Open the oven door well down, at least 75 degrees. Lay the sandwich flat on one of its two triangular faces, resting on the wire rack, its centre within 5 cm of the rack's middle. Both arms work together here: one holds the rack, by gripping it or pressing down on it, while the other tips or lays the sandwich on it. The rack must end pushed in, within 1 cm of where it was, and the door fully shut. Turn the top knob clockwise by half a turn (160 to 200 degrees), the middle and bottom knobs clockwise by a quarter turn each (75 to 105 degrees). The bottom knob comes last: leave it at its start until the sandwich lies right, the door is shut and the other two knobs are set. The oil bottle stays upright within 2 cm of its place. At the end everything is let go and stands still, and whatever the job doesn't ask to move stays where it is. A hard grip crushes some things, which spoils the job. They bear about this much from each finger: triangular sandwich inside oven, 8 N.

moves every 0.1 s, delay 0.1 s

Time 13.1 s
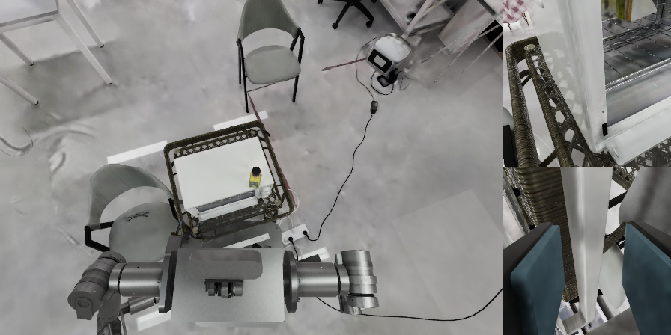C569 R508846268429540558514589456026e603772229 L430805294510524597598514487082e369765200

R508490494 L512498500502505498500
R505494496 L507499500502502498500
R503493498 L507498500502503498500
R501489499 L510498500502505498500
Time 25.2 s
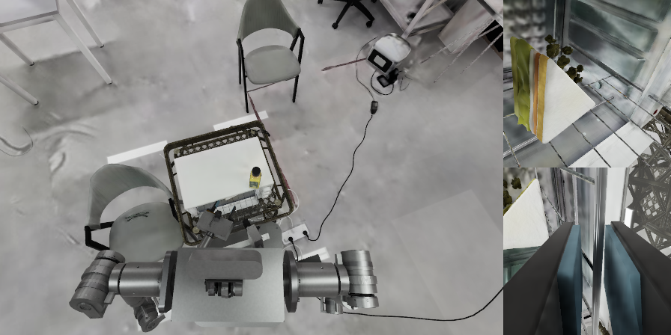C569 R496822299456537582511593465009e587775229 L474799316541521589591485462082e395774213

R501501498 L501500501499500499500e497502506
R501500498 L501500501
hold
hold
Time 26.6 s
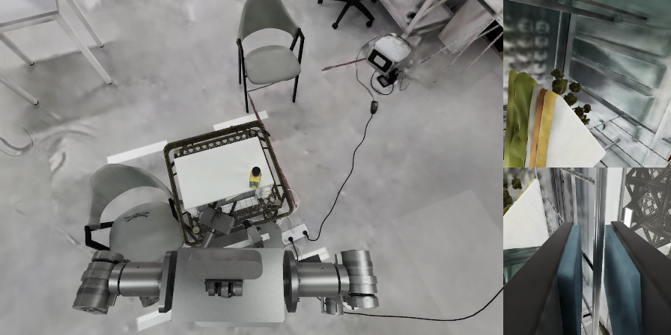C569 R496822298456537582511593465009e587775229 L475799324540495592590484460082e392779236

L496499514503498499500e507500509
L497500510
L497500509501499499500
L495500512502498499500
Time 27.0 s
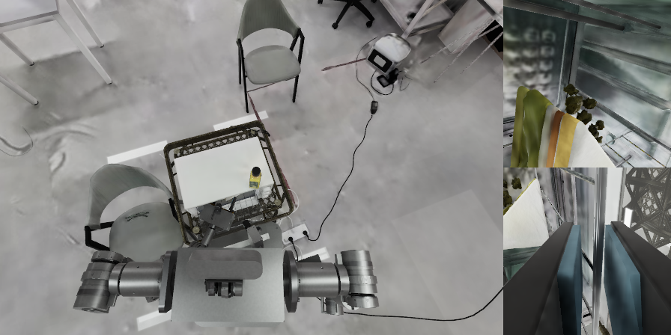C569 R496822298456537582511593465009e587775229 L474799328537491592591484462082e394779239

L494500514502497500500
L495500511
L501499510500501500500
L507499511501503499500
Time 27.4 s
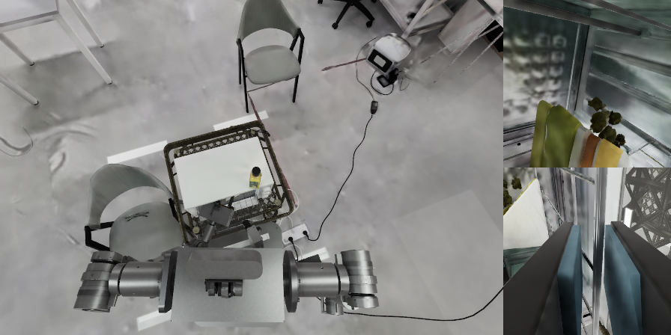C569 R496822298456537582511593464009e587775229 L472798333535489593592484464082e395779243

L511499506501506499500
L513500500500508500500
L509497493502507499500
L505495489505506498500
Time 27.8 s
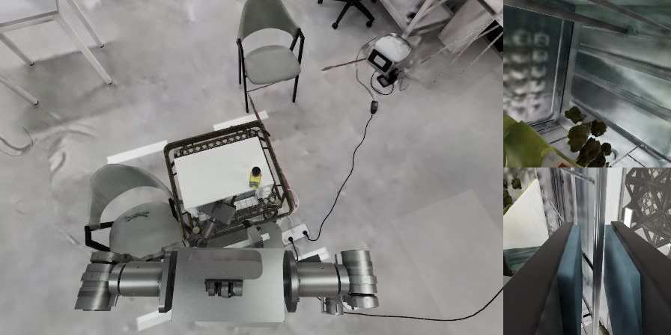C569 R496822298456537582511593464009e587775229 L476798335542488590588483456082e394778248

L502497493503504499500
L502497493502504499500
L504495489503506499500
L503497492502504500500
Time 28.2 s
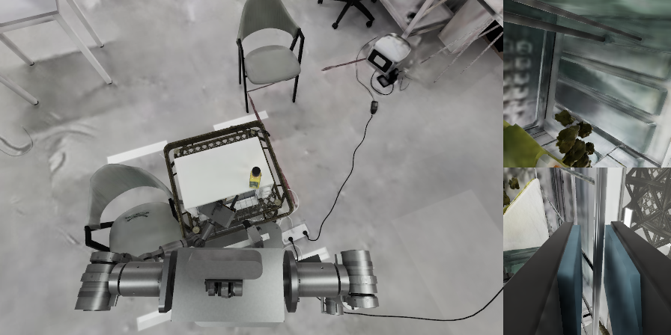C569 R496822298456537582511593464009e587775229 L478797331549483586584484449082e391778249

L502498492500503500500
L504497488500505500500
L503498492500504500500e492499503
L503499492
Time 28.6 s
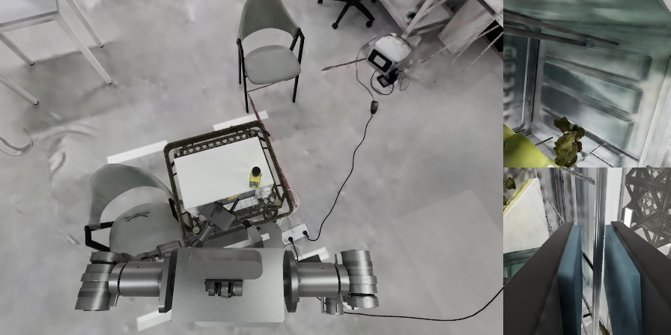C569 R496822298456537582511593464009e587775229 L479795327554481582581484443082e388778250

L505498489500502500500
L504499492
L503500492
L505500489500501500500
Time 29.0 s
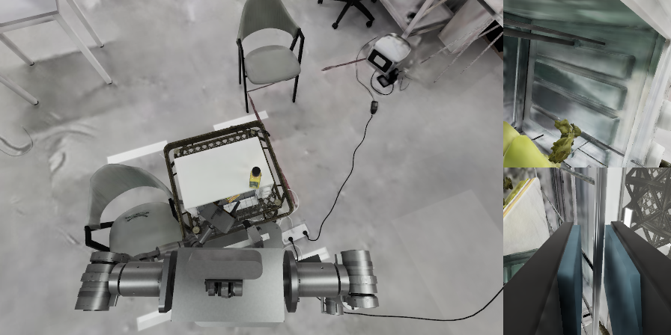C569 R496822298456537582511593464009e587775229 L481795324556481581580484442082e387778249

L504500492
L503501493500501500500
L504502492
L504502491500502500500
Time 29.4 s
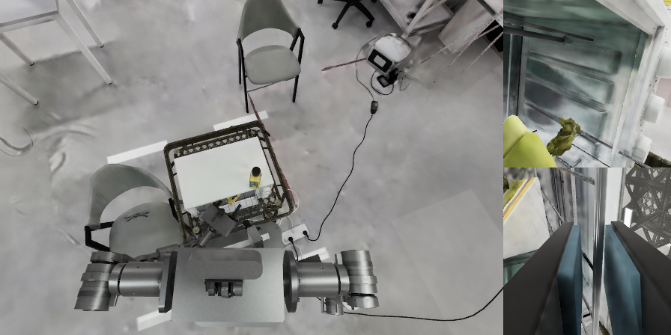C569 R496822298456537582511593464009e587775229 L482795320557482580579484440082e387779248

L502501495
L503501497501500506500
L505502497501500511500
L505501498501500514500
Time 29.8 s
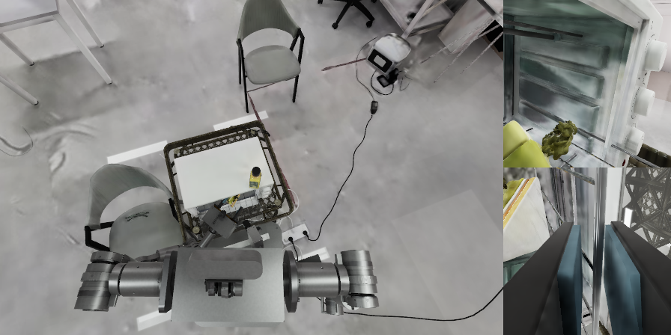C569 R496822298456537582511593464009e587775229 L484795317559484579578490439082e387779246

L504501499502499517500
L504501500502499518500
L504502500502499517500
L502500500501499509500e506500481
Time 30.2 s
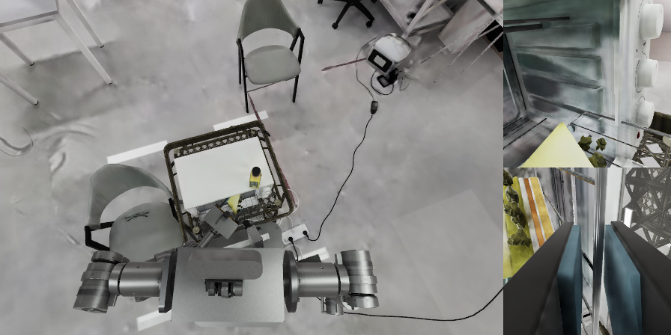C569 R496822298456537582511593464009e587775229 L486797317561497579578513439082e386779239

L502500500501499508500e508499480
L502501501502499513500
L502501501501499511500
L502501500500499509500
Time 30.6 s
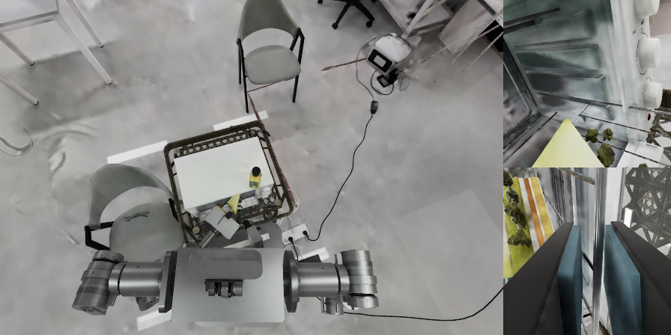C569 R496822298456537582511593464009e587775229 L487797317561506579576527440082e390778231

L502501500501500510500
L502500500501499509500
L502500501501499508500
L502500500501499507500
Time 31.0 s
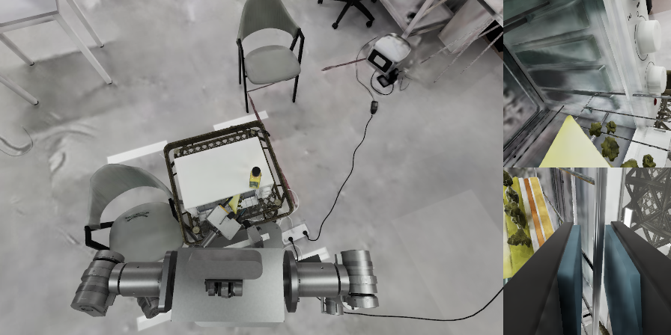C569 R496822298456537582511593464009e587775229 L488798317559513580571539441082e395777223

L501500500501499507500
L502501500500500508500
L502501501500499508500
L501500501501499506500e513495491
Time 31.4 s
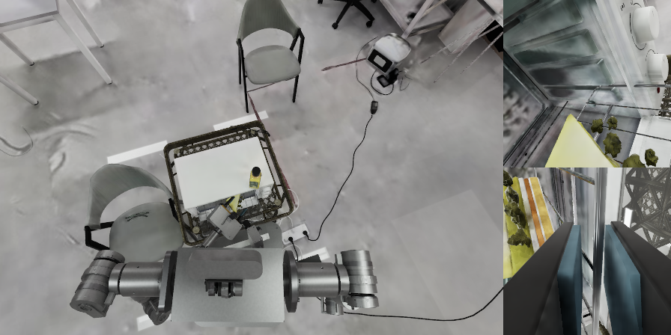C569 R496822298456537582511593464009e587775229 L490798316557519580566548442082e403774216

L501501500501500506500e512495492
L502501500501500507500
L502500501500499507500
L502500500500499508500
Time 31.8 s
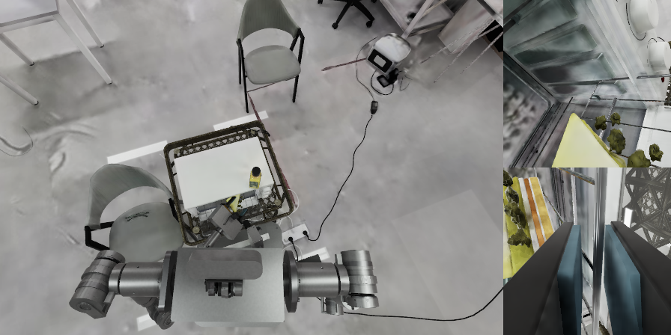C569 R496822298456537582511593464009e587775229 L490798316555523581561556443082e410771212

L501501500501499506500
Le505497498
hold
hold
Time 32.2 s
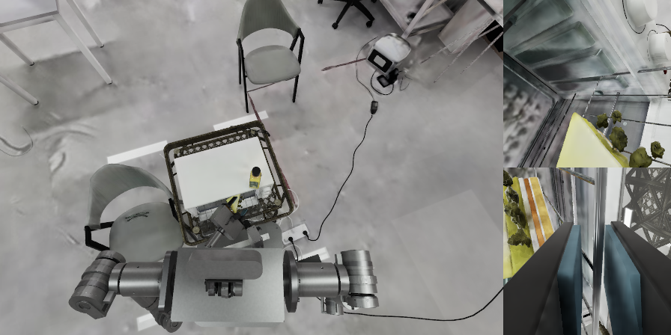C569 R496822298456537582511593464009e587775229 L491798316552526581557560444082e416768208

hold
hold
L500505502500498500500
L500511503500496500500
L501514503499496500500
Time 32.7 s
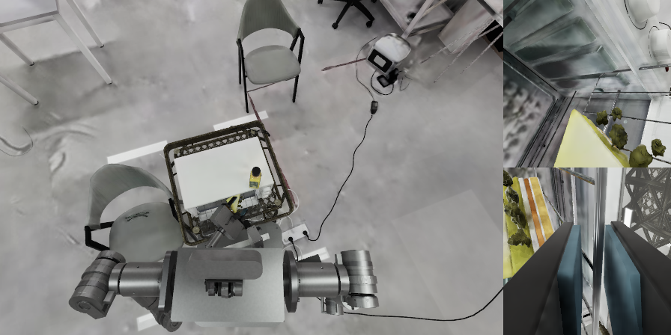C569 R496822298456537582511593464009e587775229 L491800317550526583559560446082e416769209

L502509502
L502509502500498500500e492507512
L501512503500497500500e490510516
L502514502500497500500
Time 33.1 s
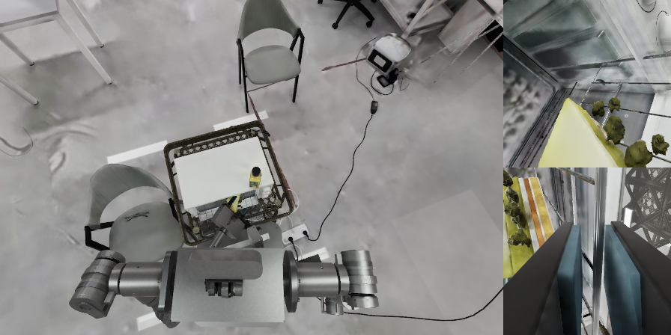C569 R496822298456537582511593464009e587775229 L491805318546526585561560448082e415771213

L501508501
L496505500
L490505501500499500500
L487503500
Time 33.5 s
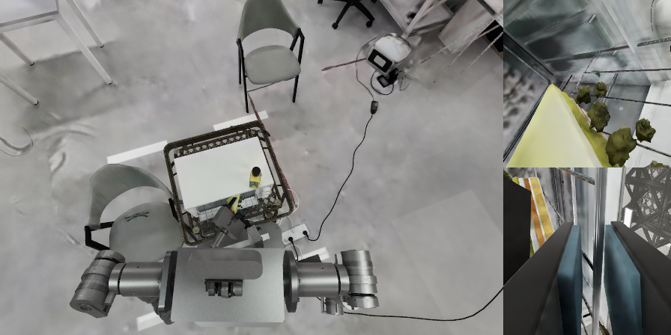C569 R496822298456537582511593464009e587775229 L490808318544526586562560449082e412773216

L487500499e482505503
L491500499e484506505
L492500499
L487499500
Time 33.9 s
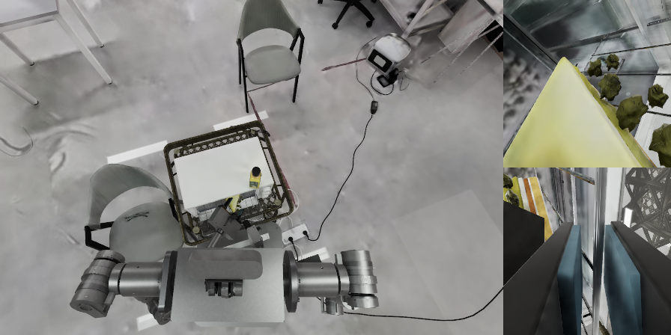C569 R496822298456537582511593464009e587775229 L485809318543526586563560450082e407774217

L491499499
L496495497
L498489495e496499495
L498489495e495499495
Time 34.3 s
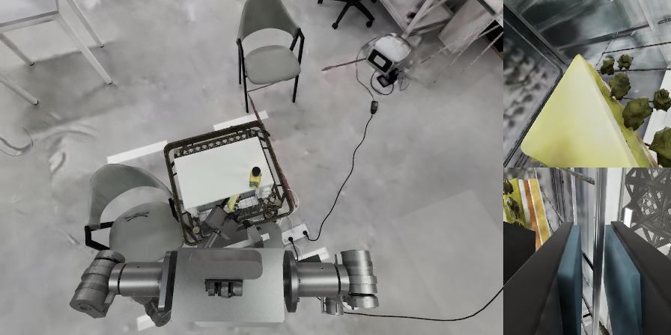C569 R496822298456537582511593464009e587775229 L482807318543526586563560450082e405774215

L501489494
L501488494
L501487494
L501491495e499499496
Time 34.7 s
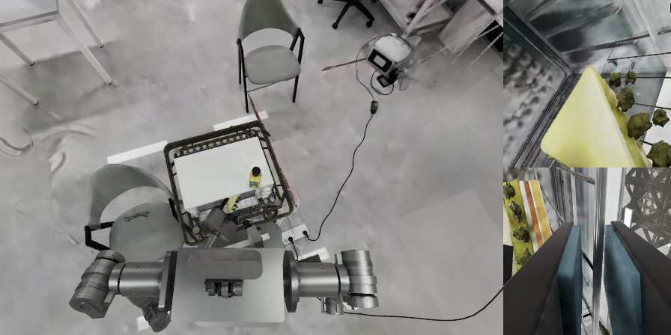C569 R496822298456537582511593464009e587775229 L481802316543526586562560450082e404773211

L499493493498500497500e492501497
L498491490496501494500
L497493491496500494500
L494496491495500492500
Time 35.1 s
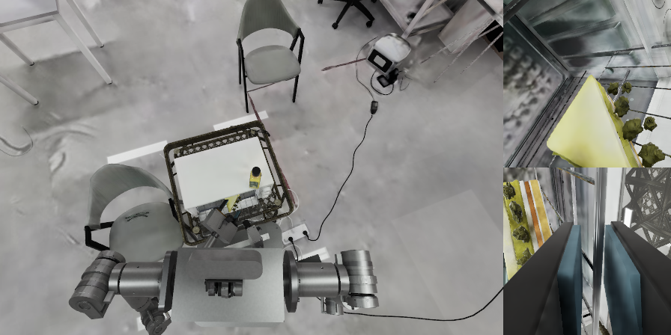C569 R496822298456537582511593464009e587775229 L481798313545527585566555448082e403772208

L493498490494500490500e481501498
L493499490494500491500e479502500
L494498490494501491500
L493498490494501491500
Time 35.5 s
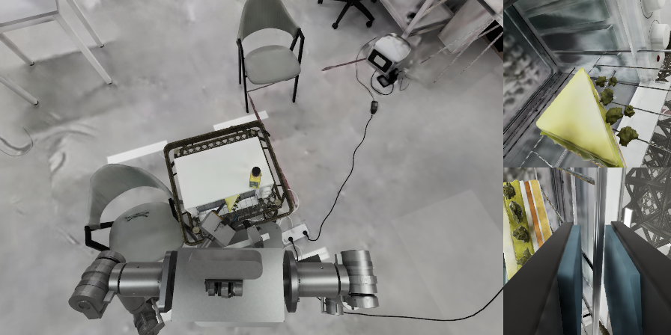C569 R496822298456537582511593464009e587775229 L478798309549528583572541444082e397771206

L494499491495501492500
L495499493496500494500
L495499494496500494500
L496499493496500494500
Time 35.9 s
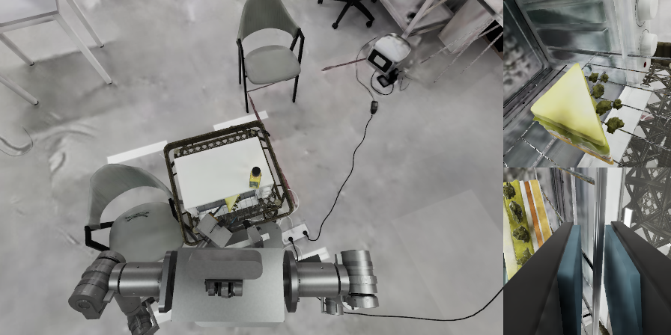C569 R496822298456537582511593464009e587775229 L476797305553528580575528441082e392771204

L496499494497500495500
L496500495497500495500
L497500495497501496500
L497499496497501497500
